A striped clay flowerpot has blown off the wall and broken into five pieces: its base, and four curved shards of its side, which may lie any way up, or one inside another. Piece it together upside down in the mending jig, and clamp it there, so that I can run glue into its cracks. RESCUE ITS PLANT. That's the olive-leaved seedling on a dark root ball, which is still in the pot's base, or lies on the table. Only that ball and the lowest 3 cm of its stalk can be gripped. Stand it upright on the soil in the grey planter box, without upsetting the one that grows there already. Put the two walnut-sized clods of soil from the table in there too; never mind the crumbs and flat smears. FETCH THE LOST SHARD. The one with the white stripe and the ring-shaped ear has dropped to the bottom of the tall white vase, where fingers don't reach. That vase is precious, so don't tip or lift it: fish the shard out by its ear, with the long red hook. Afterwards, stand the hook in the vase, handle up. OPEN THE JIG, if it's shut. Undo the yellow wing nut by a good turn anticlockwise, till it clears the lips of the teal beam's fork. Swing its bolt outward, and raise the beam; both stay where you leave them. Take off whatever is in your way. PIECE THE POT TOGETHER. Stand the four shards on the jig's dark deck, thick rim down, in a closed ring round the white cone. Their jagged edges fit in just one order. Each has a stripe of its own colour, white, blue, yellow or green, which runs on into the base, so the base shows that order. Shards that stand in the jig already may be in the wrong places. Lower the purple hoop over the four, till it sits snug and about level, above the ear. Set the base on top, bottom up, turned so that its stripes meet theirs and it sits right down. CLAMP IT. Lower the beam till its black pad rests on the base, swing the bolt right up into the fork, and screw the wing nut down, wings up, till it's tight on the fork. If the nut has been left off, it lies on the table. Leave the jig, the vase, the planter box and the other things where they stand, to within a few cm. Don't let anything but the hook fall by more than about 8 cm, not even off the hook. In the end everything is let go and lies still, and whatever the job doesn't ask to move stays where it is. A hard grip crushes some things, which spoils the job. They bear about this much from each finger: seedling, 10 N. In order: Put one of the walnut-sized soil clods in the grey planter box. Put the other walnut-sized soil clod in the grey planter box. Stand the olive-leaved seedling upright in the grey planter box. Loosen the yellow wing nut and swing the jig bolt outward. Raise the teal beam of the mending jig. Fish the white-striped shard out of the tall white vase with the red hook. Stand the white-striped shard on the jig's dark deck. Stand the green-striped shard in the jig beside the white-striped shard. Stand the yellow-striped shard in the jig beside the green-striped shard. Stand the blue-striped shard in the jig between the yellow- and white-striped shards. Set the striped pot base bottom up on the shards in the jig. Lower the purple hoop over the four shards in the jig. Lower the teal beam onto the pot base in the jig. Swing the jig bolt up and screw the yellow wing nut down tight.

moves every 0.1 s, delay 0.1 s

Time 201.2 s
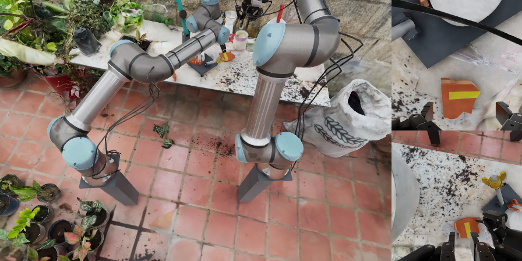C561 R562675498491600498400491502025 L542721512533594507481500598087

hold
hold
hold
hold
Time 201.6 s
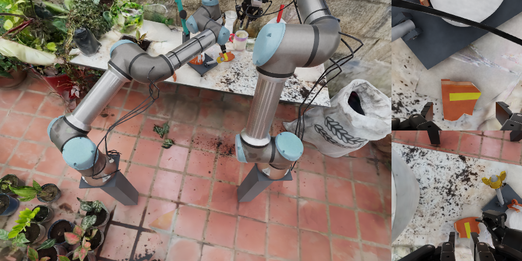C561 R562675498491600498400491502025 L542722512533594506481500598087

L500498500
L500498500
hold
hold
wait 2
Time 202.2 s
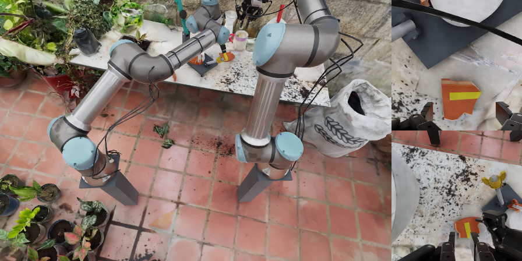C561 R562675498491600498400491502025 L542722512533594506481500598087

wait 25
L505513501
L510525501
L515535502
L517540502
L516538502
L514534502
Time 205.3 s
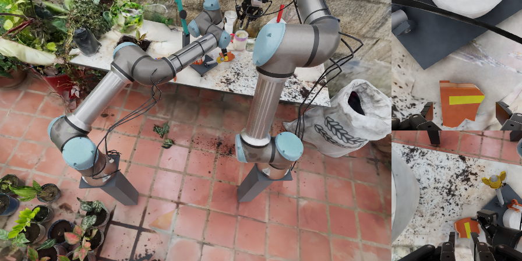C561 R562675498491600498400491502025 L545729512533594506481500598087

L512530502
L511526502
L508521502
L507516501
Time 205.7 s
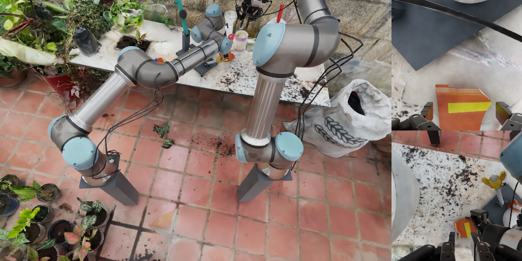C561 R562675498491600498400491502025 L548737513533594506481500598087

L504510501
L503506501
L502503501500500499460
L501501501500500499460
